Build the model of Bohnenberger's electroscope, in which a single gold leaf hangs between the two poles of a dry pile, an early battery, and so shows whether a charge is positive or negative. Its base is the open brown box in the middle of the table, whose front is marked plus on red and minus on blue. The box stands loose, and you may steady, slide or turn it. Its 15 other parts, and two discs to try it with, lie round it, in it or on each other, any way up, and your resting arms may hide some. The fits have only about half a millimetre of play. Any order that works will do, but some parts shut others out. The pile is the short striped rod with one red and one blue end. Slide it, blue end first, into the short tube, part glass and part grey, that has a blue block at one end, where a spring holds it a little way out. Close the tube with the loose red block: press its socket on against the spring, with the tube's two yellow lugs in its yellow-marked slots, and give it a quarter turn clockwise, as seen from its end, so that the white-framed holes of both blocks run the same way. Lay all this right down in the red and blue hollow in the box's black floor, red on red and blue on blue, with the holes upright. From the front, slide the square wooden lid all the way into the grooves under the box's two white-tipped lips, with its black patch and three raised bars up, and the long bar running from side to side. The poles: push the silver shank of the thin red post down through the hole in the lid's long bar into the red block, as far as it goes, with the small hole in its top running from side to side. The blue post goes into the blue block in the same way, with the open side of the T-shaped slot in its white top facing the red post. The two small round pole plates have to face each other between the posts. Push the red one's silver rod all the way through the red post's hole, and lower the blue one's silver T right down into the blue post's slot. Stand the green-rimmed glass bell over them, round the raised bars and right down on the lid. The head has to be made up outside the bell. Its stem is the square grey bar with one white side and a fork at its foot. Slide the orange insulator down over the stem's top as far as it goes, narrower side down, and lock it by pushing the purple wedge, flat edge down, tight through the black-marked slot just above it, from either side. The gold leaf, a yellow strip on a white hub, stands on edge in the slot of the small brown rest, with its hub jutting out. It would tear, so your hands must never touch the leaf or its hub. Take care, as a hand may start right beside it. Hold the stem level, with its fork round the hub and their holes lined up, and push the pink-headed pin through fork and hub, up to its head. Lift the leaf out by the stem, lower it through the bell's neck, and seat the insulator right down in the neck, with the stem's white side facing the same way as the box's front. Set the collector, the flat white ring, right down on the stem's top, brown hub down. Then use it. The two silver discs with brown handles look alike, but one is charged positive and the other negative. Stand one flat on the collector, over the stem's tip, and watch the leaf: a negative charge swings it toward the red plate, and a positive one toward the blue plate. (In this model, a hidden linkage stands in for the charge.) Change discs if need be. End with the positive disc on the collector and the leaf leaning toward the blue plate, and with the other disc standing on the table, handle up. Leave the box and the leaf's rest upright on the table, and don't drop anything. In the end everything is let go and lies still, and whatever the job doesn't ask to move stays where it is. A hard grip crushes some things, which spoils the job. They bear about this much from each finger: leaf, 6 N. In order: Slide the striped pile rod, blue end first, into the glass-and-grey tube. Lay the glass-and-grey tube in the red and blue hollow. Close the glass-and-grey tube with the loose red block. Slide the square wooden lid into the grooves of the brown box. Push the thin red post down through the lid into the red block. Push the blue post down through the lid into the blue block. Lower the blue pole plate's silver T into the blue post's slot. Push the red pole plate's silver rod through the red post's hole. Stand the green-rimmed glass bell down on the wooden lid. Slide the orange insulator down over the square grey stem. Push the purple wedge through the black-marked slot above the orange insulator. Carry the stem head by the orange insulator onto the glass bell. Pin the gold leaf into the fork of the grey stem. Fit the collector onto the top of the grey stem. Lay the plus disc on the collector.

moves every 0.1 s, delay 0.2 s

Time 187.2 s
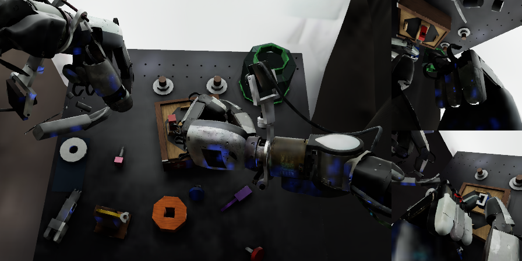C563 R505651338492581559598497517011 L473634334572561467492555583024

hold
R500503500
R500505500499500501493
R500507500
R500508500
R500506500
R500506500
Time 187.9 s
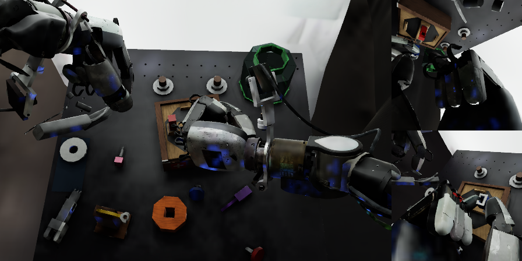C563 R505653338492581558599498517011 L473634334572561467492555583024

R500506500
R500505500
R500505500
R500506500
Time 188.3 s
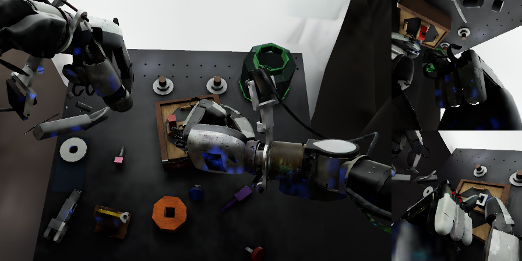C563 R505655338491581558599498517011 L473634334572561467492555583024

R500505499
R500506499
R500507500
R500506500
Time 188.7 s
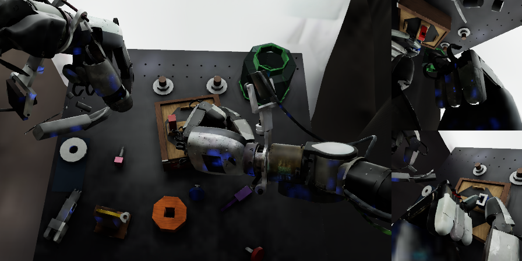C563 R505657338492581558599498517011 L473634334572561467492555583024

R500504500
R500504499
R500504499
R500504499
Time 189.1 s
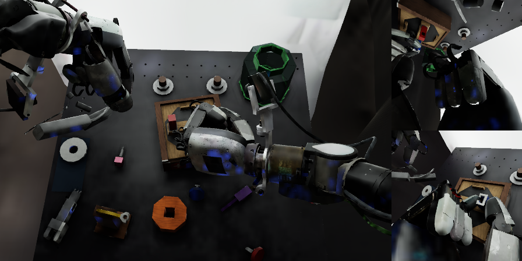C563 R505657339490581559598499518011 L473634334572561467492555583024

R500504499
R500503499
R500504499
R500504499
R500502500499500500514
R501500500
hold
R501498501501500500496
R501497502
R501497501
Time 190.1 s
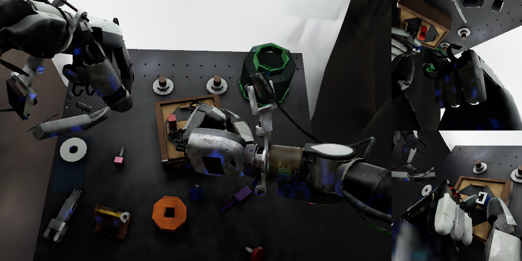C563 R505658338491582557598499517014 L473634334572561467492555583024

R501497501
R502497502
R502498502
R501497501501500500509
R500497500501500500509
R499498499501500500513
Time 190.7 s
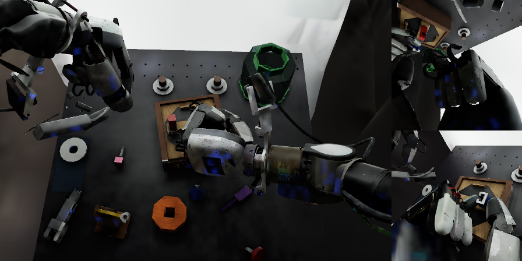C563 R505658338490581557598499518013 L473634334572561467492555583024

R499498498500500500512
R499499499500500500510
R500499500500500500507
R501499500500500500506
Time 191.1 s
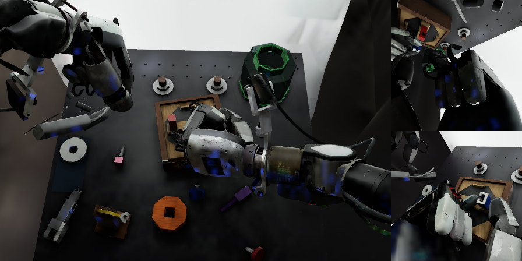C563 R505658338490581558598499518020 L473634334572561467492555583024

R500499500500500500505
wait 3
R500496500
R500492500
R500484501
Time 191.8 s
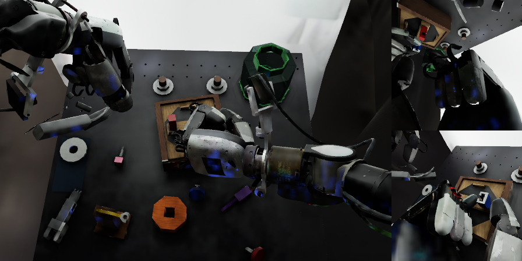C563 R505658338491581557598499518023 L473634334572561467492555583024

R500479501
R500478498498501502519
R500479495495501503519
R499485490489501504516
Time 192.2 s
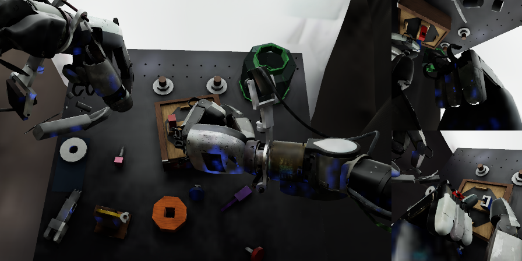C563 R504653337490582556598500517024 L473634334572561467492555583024

R499489487485501505510
R498492486484501505507
R497494486484501505506
R497497485483502504505
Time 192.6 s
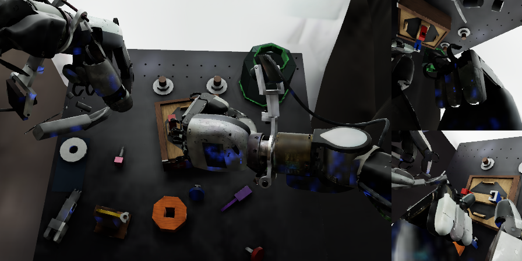C563 R504649333486591540599509514037 L473634334572561467492555583024

R497499485483502503500
R497500485483502502500
R497501486483502502500
R497502486483502501500
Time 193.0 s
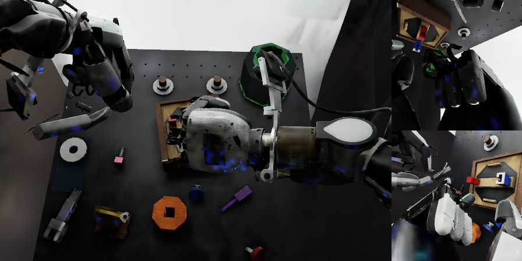C563 R503649326482597516598518507038 L473634334572561467492555583024

R497504487483502500500
R496506488483502500500
R495507488483502500500
R495509487483502498500
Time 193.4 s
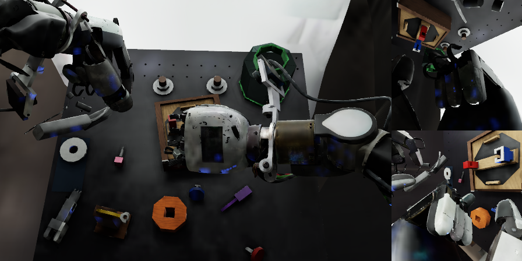C563 R502651320480597490598520497039 L473634334572561467492555583024

R495510487483503498500
R495510488483503497500
R495511488482503497500
R495513490484503496500
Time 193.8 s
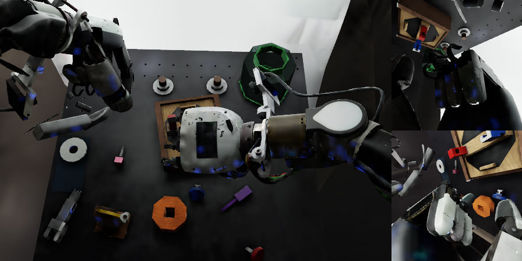C563 R501655314480592466598517487039 L473634334572561467492555583024

R495514490485504496500
R496510494491502497500
R496509497494500499500
R498511497495500499500
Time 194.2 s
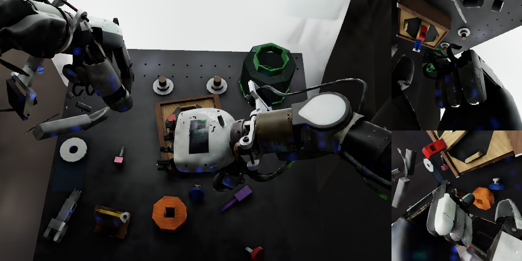C563 R500659310481583448597509479039 L473634334572561467492555583024

R499513497495501498500
R498511496496501498500
R498508497
R499508499
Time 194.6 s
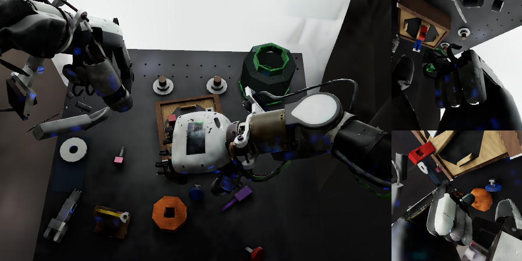C563 R500662309481580443597506477039 L473634334572561467492555583024

R499508500
R499509500
R499506499
R499504499
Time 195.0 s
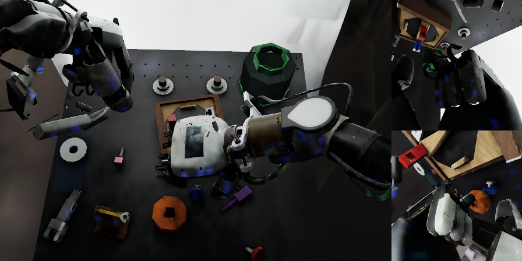C563 R499665308482579442597505477039 L473634334572561467492555583024

hold
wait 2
R499504499
R499507499
R499506499
